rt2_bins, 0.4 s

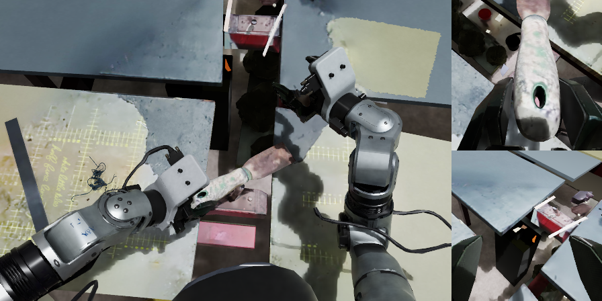R 394 -183 189, 89 33 -31, 38 -92 9, 69. L 248 9 123, 17 -71 -68, -96 -28 5, 37. Camera 110 12 657, 36 -9 -93, -26 -97 0

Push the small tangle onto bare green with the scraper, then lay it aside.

0 131 57 137 140 140 82 37 110 47 110 118 129 123 255
